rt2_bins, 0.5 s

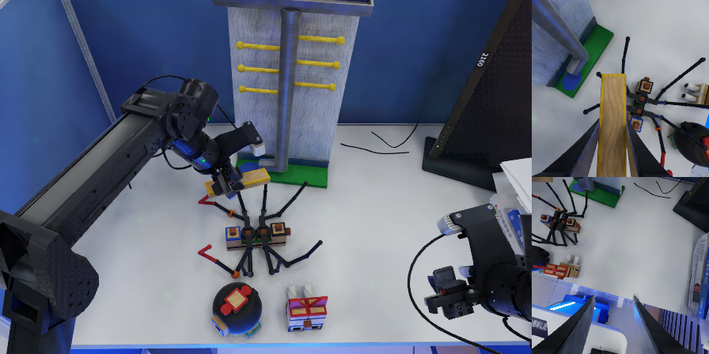R 219 -275 215, 55 14 -82, 24 -97 -1, 49. L 459 40 153, 17 -48 -86, -93 -36 2, 31. Camera -2 2 703, 65 -3 -76, -3 -100 1

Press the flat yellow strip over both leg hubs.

0 128 128 128 128 128 128 111 101 110 99 119 122 89 255
